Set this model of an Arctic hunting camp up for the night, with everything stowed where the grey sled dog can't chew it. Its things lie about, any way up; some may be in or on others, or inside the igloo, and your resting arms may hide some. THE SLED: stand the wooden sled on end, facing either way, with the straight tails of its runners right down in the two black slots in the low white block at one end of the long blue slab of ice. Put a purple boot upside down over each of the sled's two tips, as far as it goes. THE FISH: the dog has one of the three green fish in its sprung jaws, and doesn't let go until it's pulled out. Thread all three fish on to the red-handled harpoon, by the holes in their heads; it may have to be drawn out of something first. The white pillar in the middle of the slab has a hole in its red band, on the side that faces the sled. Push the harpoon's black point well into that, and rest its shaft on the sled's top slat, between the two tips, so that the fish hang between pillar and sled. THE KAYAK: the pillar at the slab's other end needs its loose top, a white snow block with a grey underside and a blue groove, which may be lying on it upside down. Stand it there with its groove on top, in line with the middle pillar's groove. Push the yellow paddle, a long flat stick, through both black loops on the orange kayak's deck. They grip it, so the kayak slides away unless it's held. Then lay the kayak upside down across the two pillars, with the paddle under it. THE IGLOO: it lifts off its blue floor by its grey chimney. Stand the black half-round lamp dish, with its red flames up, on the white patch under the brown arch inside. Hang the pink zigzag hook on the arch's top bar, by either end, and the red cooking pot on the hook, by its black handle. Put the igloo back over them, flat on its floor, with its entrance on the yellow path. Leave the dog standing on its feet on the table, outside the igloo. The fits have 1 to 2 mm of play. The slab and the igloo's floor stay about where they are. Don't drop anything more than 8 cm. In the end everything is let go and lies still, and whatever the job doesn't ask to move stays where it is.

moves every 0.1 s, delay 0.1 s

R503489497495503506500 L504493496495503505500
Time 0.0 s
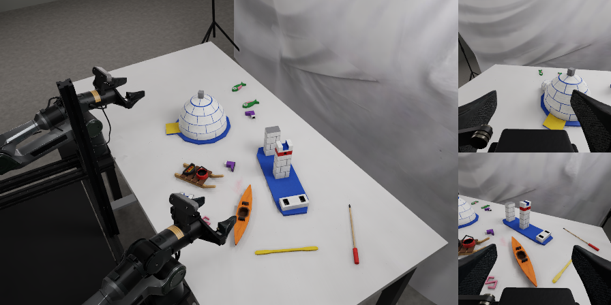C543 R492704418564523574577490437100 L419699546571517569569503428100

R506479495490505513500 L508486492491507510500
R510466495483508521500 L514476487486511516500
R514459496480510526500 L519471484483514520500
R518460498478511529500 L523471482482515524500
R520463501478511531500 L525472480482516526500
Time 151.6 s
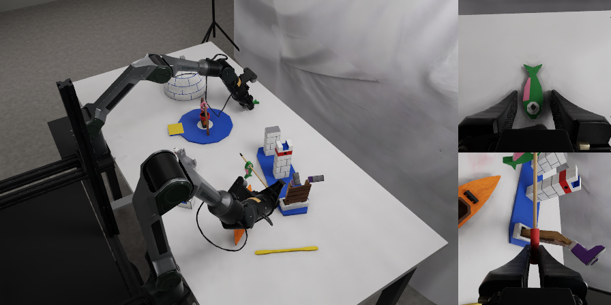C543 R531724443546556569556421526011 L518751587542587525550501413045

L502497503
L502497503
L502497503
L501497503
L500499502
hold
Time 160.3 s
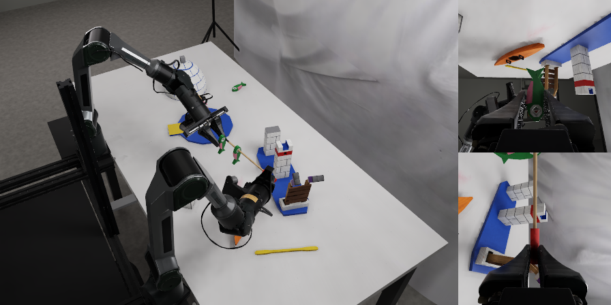C543 R528714453543526586528405515011 L493713491558556441572498569025

R495497504501497499490 L501499497
R495497504 L501499497
R495497504501497499490 L501499497
R495497504 L501499497
R495497504 L500499497
R495497504 L500499497
R495497504 L500499497
R496497504 L497499501
R496497504 L493498505
R496497504 L490498508
R496497503 L487498510
R498498502 L487499513
L487500514
R503501498 L489503516
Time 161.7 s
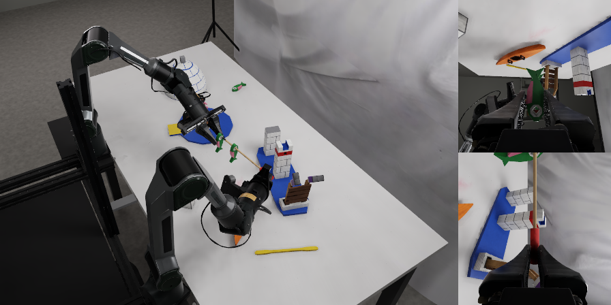C543 R524712456538524589526404514011 L490713493557556440573500569025

R508503495499504500490 L489505517
R511503492498506501490 L490508521
R510503493498505501490 L491510522
R509503494498505501490 L491512521
R508502494499504501490 L490513519
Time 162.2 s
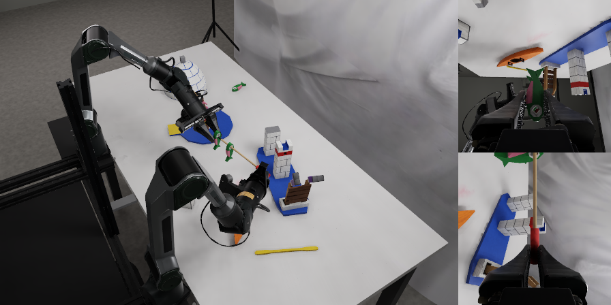C543 R524713456537524590526405515011 L488714497558555440573498568025

R507501495499503500490 L491513518500501501490
R504500497 L493513518
L496512517500502501490
L499512516500502500490
L498505510
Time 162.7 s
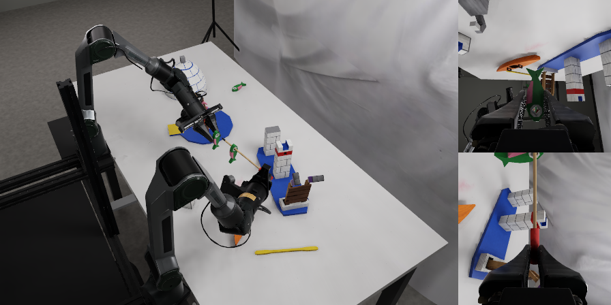C543 R525714455540526588527405516011 L488719501556555438574500567025

L495500505501500500490
L493496501
L492494500501498500490
L492496501
L492499504
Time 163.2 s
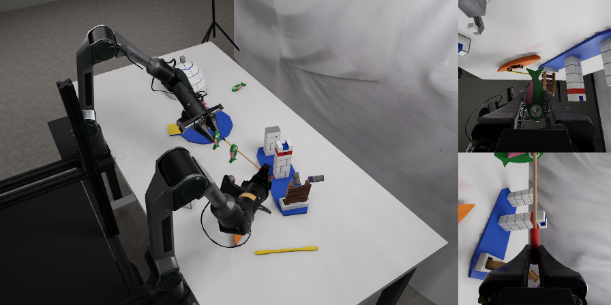C543 R526713455540525588526405516011 L487718500556555438575499566025

L494501506501497501490
L495501507501497501490
L495501507501497501490
L495501507
L496501506
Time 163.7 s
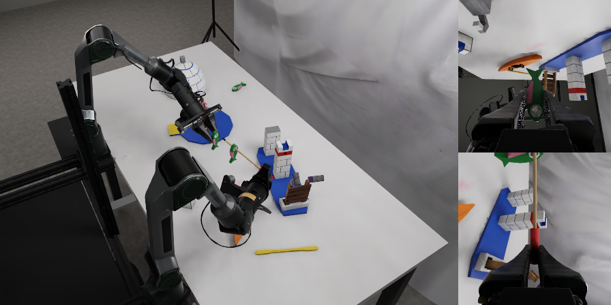C543 R526713455540525588526405516011 L486718500556555438574499567025

L498501505
L499501504
L499501503
hold
hold
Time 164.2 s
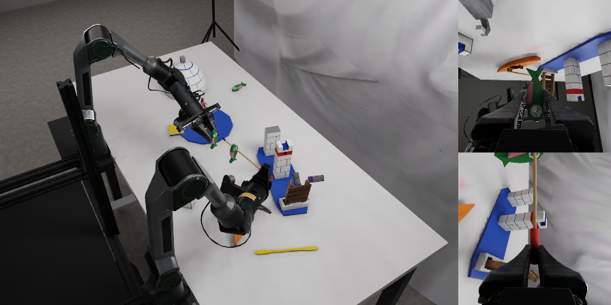C543 R526713455540525588526405516011 L486718502557556440573499568025

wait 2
L504503504500504499490
L508506508499506498490
L507505506499506498490
L505502502499505498490
L502500498499504498490
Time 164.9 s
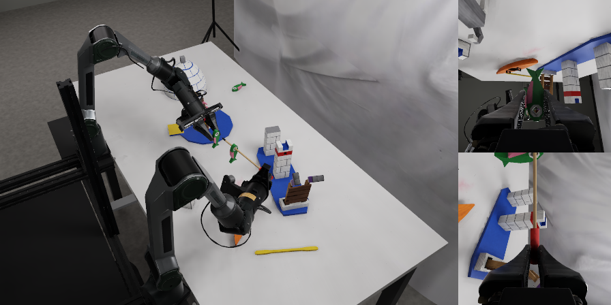C543 R526713455540525588526405516011 L487720504556555438575499566025

L502499497499503498490
L502499497
L502499497
L502499498
L502499499
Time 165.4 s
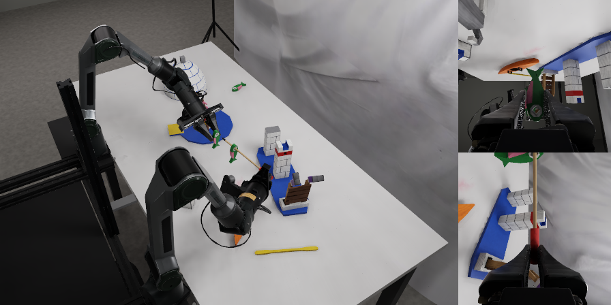C543 R526713455540525588526405516011 L487720504555554436577498564025

hold
hold
hold
hold
L501496495
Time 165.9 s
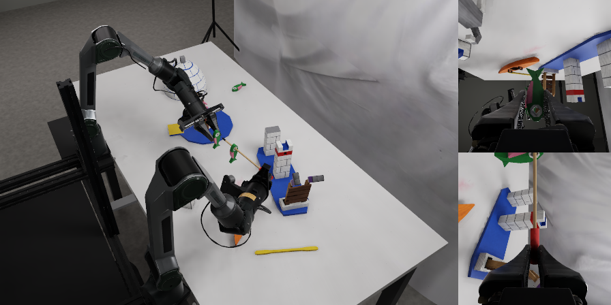C543 R526713455540525588526405516011 L488719503555554436577498564025

L502493490
L504490487
L505488485
L506487486
L506487487
L506490490
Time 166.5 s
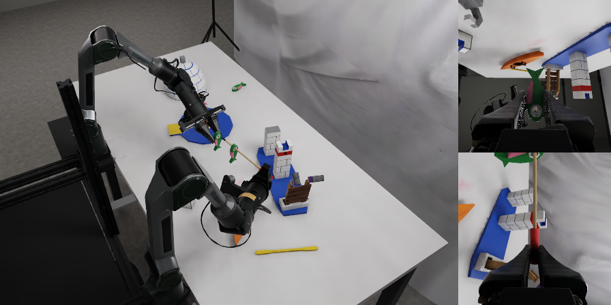C543 R526713455540525588526405516011 L489716497554553435578499563025

L506492492
L507495494
L507496495
L507497495
L507498495
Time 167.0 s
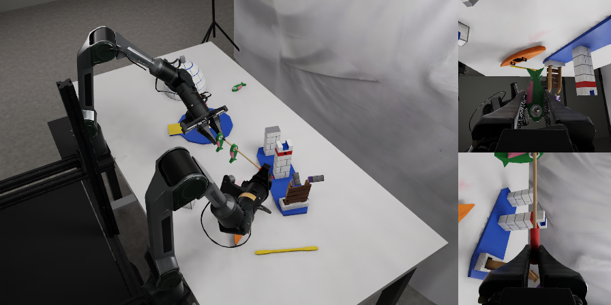C543 R526713455540525588526405516011 L491714494554553435578498563025

L508499495
L508500495
L507501495
L507501494
L505501495
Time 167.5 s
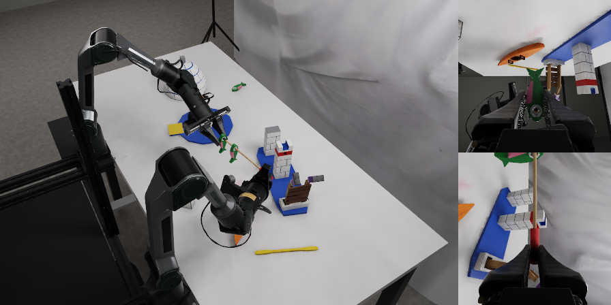C543 R526713455540525588526405515011 L493714492555553435577497563025

L503501497
L502501499
hold
hold
hold
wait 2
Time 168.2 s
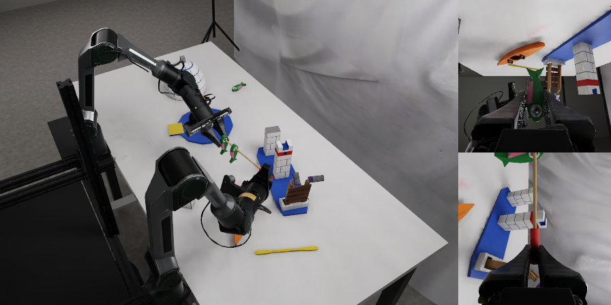C543 R526713455540525588526405515011 L494714491555554436577498564025

hold
hold
hold
hold
L504500496499501501490
L507500492
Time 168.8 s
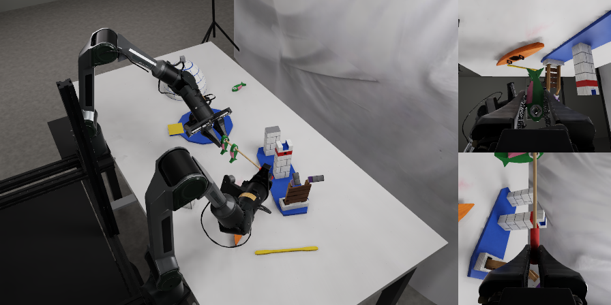C543 R526713455540525588526405515011 L495714491555554436577498564025

L510501489
L510502488
L511502488500501500490
L511502488
L507502492
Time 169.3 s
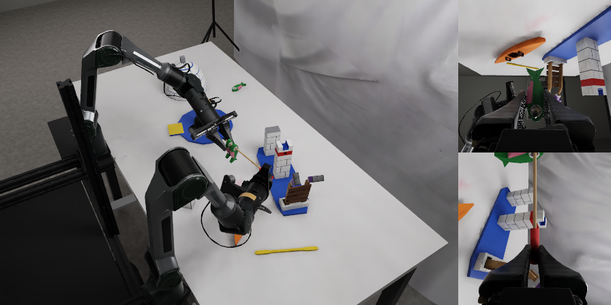C543 R526713455540525588526405515011 L499715486554554435578499563025

L504501497
L501501500
hold
L500501500500500500517
L500501500500500500517
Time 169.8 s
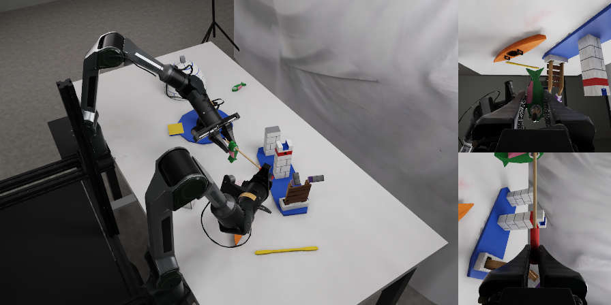C543 R526713455540525588526405515011 L500715485554554435578499563030

L500501500500500500511
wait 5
L492493510
L484486519
L476480527501501500500
L472476529
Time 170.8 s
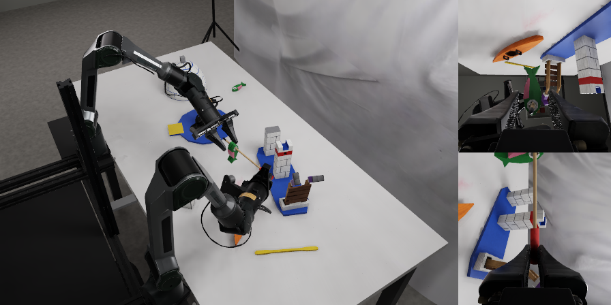C543 R526713455540525588526405515011 L498712490555554436577498564041

L476485534509506501500
L480494540517509502500
L489503554528511502500
L495506565535511503500
L498508576539509504500
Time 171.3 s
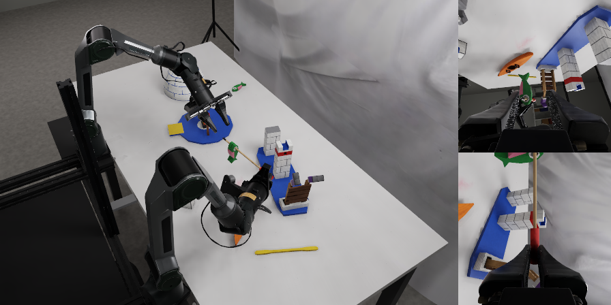C543 R526713455540525588526405515011 L493709509549569447583482553041

L499510583540507506500
L498513586538504506500
L498514588537501506500
L499515588536501506500
L501516589536501505500
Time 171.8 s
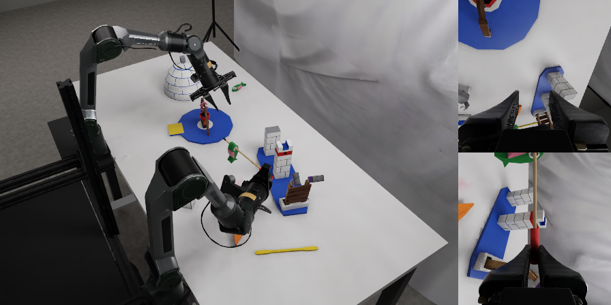C543 R526713455540525588526405515011 L494714545540591491589464530041

L503517589536503504500
L504519589535504503500
L505519588536508504500
L505518588537511504500
L507516586539517506500
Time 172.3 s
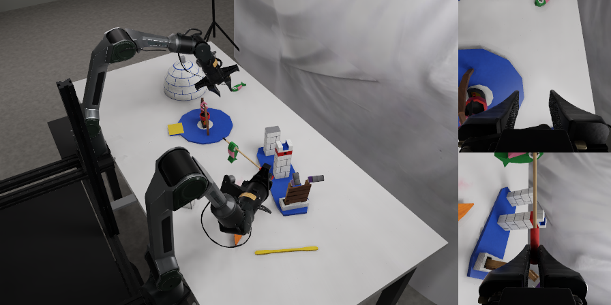C543 R526713455540525588526405515011 L496723576536590526592461508041

L509515583539520506500
L511515574537524507500
L513515567536526508500
L515517556533529509500
L516519547531531510500
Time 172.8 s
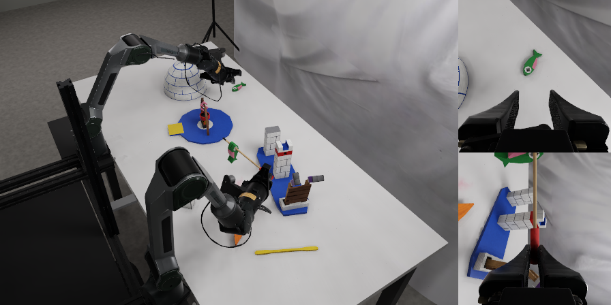C543 R526713455540525588526405515011 L500734604541574554590478462041

L515520534525530510500
L513520524521528509500
L509510514514519506500
L505501507508510503500
L503494505504504500500
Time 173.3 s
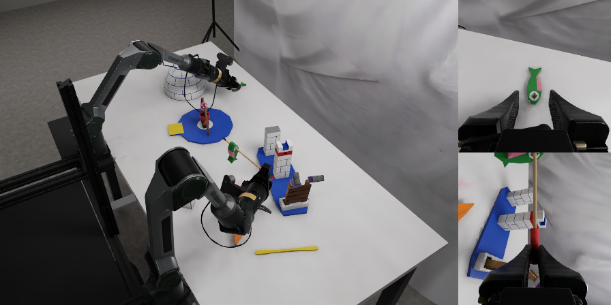C543 R526713455540525588526405515011 L503743613550566556573501432041

L502492504
L502493503
L501494503
L501495502
L500496502
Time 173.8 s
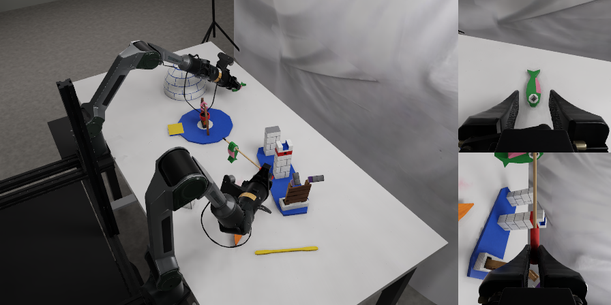C543 R526713455540525588526405515011 L504742613552565556572502431041

L500496502
L500497502
L500497501
L500498500
hold
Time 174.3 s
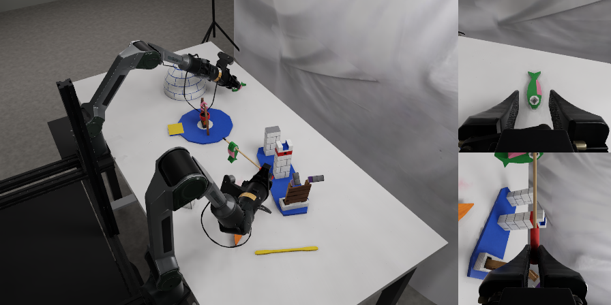C543 R526713455540525588526405515011 L504742614552564556572501431041

hold
hold
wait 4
L503509505
L507516509
L510522512
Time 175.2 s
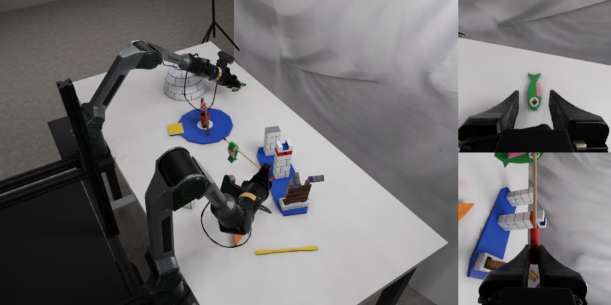C543 R526713455540525588526405515011 L505741615553563557572501431041

L509527512
L506523509
L504518506
L502512503
L500509502
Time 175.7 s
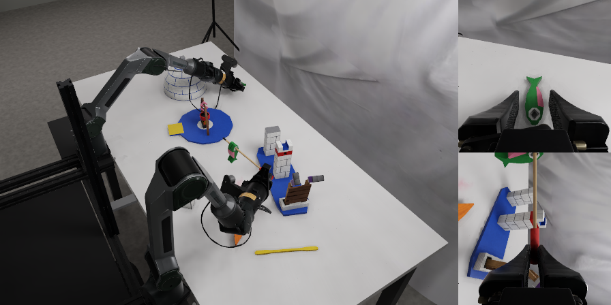C543 R526713455540525588526405515011 L508748618553564556572501431041

L499508501
L498507501
L498507501
L498507501
L499506501
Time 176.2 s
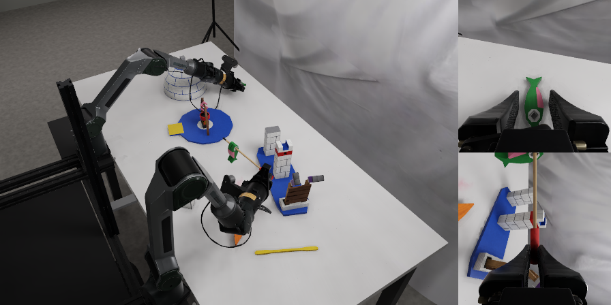C543 R526713455540525588526405515011 L508749619553564556572501431041

L499504500
L499502500
hold
hold
L499501500500499500473
